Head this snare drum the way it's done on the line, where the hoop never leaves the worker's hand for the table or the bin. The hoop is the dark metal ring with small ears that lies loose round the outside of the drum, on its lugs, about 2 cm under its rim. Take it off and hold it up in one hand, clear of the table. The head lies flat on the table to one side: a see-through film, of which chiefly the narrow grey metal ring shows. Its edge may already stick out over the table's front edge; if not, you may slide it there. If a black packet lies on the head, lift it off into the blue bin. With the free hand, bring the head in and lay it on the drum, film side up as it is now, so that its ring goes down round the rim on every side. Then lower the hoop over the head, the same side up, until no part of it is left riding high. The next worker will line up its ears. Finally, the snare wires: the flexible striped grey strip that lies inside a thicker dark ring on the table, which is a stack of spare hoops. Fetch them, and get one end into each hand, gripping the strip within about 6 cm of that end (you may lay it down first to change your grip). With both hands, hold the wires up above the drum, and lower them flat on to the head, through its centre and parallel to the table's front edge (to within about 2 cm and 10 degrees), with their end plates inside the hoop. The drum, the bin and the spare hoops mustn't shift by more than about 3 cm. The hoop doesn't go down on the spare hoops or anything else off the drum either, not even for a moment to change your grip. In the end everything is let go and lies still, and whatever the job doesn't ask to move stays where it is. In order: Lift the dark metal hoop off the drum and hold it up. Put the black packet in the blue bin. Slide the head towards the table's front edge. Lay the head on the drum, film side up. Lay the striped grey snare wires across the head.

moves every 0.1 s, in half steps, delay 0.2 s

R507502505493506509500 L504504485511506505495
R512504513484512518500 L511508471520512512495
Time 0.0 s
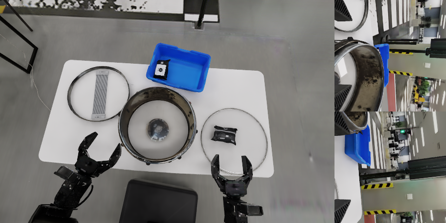C574 R563667260505500600599510495104e537649117 L444664275542522588591495458104e408640134

R517500522475518529500e522504501 L515524456524518517489e451462492
R519500528470522536500e532516516 L518522450528520519491e436466503
R518498530470522536500 L519532441531524521487
R522500532470524538500 L523530439533524522490
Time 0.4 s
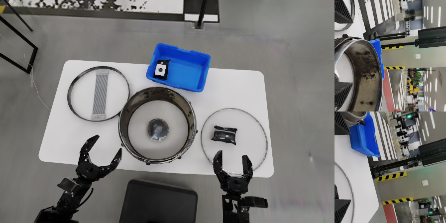C574 R567670263515518597595525481104e537650118 L446663269548511587586511451097e404637133

R526506531472524535500e516550587 L525532439539526526484e467508530
R528508531473524531500e533546593 L531528438543530525488e463518543
R525514523471522532500 L541532439546532529489
R518512520473522531500 L548532442550532530494
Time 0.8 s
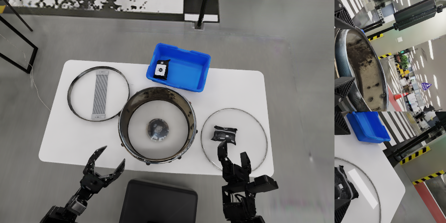C574 R570674268522545586580543457104e540657132 L451668257563497578572540443081e397636136

R520514518472524534500e527522595 L555528451550532530500
R516520518470524536500e531516597 L556526461550530528500
R520524520466526538500 L557520471547528525500e508538551
R516530520465528542500 L552520480543526525500e498528551
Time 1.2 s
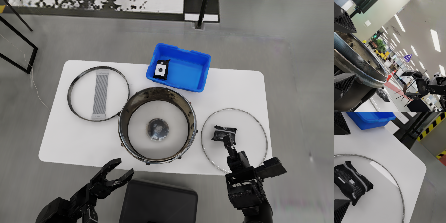C574 R573678270521569570559548435104e545663151 L463674244581489557546573449073e398644146

R515528522469528542500e640476546 L558518479543528525500
R512528521468526538500e738436506 L562514483543526523500
R511542507462522535500e751400511 L563512491543526523500e491514543
R510552501458524537500e686400539 L564512495543526523500e471506548
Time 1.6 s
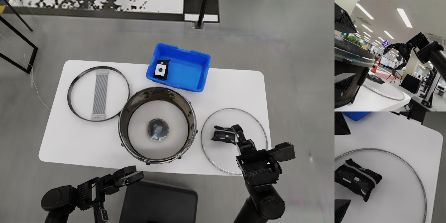C574 R576682275510586551532546417104e558661168 L475679238593490536522592468073e400651155

R524554499454528538500e626408562 L557512489535524520500
R523544509460528537500 L547508492526518513500
R516534516466524534500 L530506499519512510500
R516530514469522532500e526454563 L520502500513508507500e488500520
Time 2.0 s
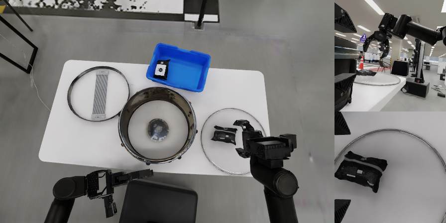C574 R578690276490596526506526404104e590646174 L487682236598497519504600492073e398654163

R516522512477518525500 L510500499506504503500e487496512
R513518511482516518500 L504500498
R505512505485510514500e509476529
R504508504491506509500e512474521
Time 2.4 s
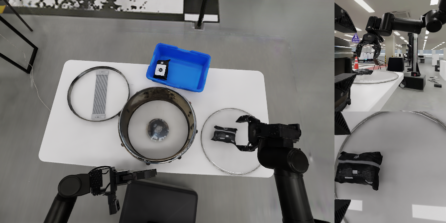C574 R580696278471595510488506401104e594638185 L490682236599500514500600499073e397654166

R506504503
R502504500
hold
hold
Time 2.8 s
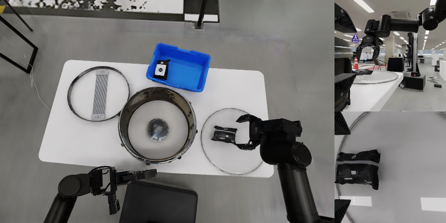C574 R580697279466594505484500401104e596635189 L490682236599500514500600500073e397654166

L513498509500500500485
L524496515500500500485
L526494519500500498474
L522496518500500498481
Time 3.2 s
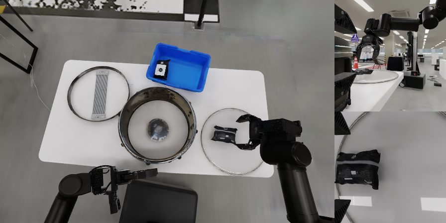C574 R580697279466594506484500401104e596635189 L491682237599501514499600500067e398655167

L516498514500500500487
L510498513500500500493
L506498513
L503498512e492500517
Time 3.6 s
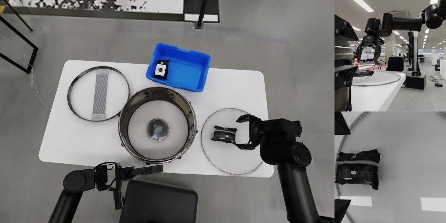C574 R580697279466594506484500401104e596635189 L495682241599501514499600500045e400657170

L501500512498500498492e492498517
L499502512498500500492
L501500512500500500494
L501500506500500500463
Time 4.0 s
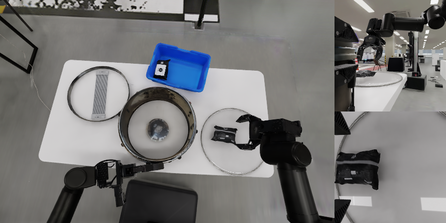C574 R580697279466594506484500401104e596635189 L496682243599500514500600500039e400657173

L500500500500500500465
L500500498498500498474
L500500498500500498477
L500500498500500500477
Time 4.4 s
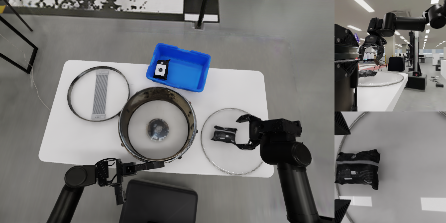C574 R580697279466594506484500401104e596635189 L496682244599501514499600500024e400657174

L502500500498500500477
hold
hold
hold
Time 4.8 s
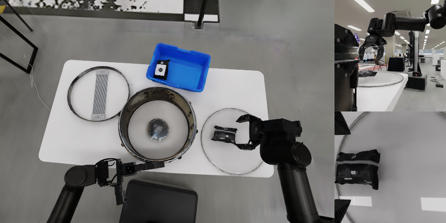C574 R580697279466594506484500401104e596635189 L496682244599500514500600500024e400657174

hold
L500480498494502499490
L500462498488502497490
L498442502486500498490
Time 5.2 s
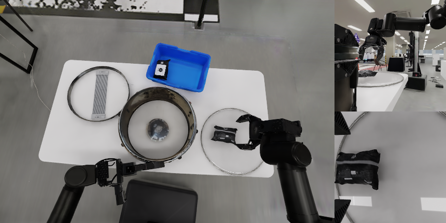C574 R580697279466594506484500401104e596635189 L496681244599500514500600498024e400657174

L498434504482498498490
L497422510479500494490
L498418516477500495490
L499410522473500495490
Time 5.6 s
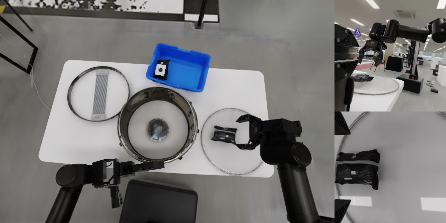C574 R580697279466594506484500401104e596635189 L496670245599501513501599485024e398656174

L499398526469500496490
L498394534467502496490e448470538
L497394541465502494490
L496396549465502494490
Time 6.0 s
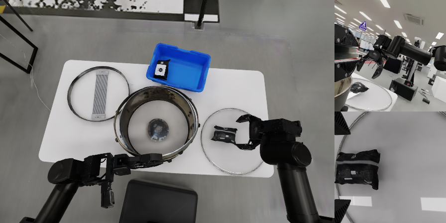C574 R580697279466594506484500401104e596635189 L495651251599501514505593464024e390652178

L494398555467502496490
L494404565467502496490
L492406569467500496490
L491412578467500496490
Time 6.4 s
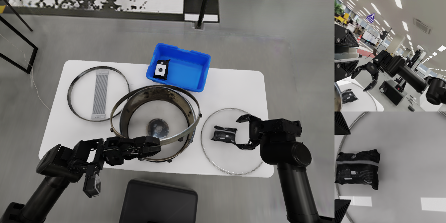C574 R580697279466594506484500401104e596635189 L494631262599500513508580441024e383647189

L489416582467500496490
L488420590467500496490
L489424592469500496490
L487428596469500496490
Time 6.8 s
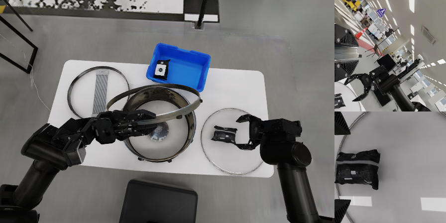C574 R580697279466594506484500401104e596635189 L491614278599500513510562422024e383643205

L487428598469500496490
L488426600471500495490
L487422596473500493490
L487416594473500493490
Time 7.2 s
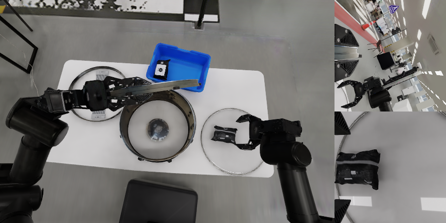C574 R580697279466594506484500401104e596635189 L489602298599502513511540409024e387637223

L488414590473500495490
L477412577479496496490
L463414565483494496490
L433434548489486495490
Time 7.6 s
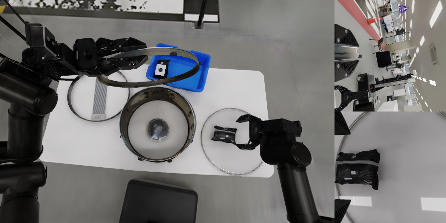C574 R580697279466594506484500401104e596635189 L486588317599501514513520403024e394627238

L410452537492480497490
L389474535492478499490
L385482536494478499490
L393490533494478499490
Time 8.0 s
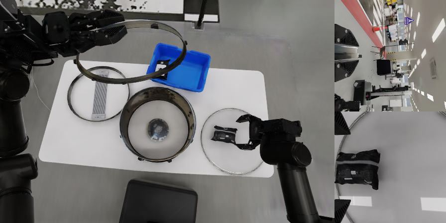C574 R580697279466594506484500401104e596635189 L472578327597501524524510403024e392618242

L403492529494480499490
L424492521496486498490
L438492517496490498490
L459494511498492498490e496498498
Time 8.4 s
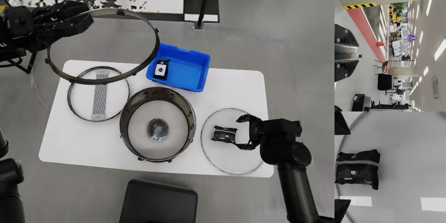C574 R580697279466594506484500401104e596635189 L452577334593503538538505407024e385616238

L471490507500494498490e500500500
L488490499
L496492498
L498492498
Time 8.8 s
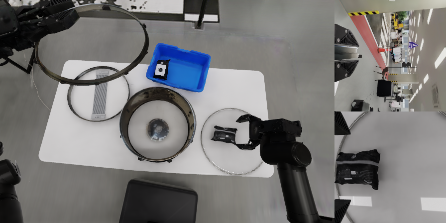C574 R580697279466594506484500401104e596635189 L444577336591503542542503409024e384615237

L498492498
L498492498
L498492496
L498492498
L500496498
hold
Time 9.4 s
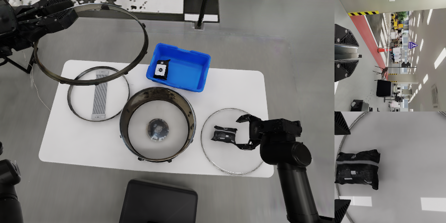C574 R580697279466594506484500401104e596635189 L444577336591503542542503409024e384615237

hold
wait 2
R496522502
R494542503
R492534499
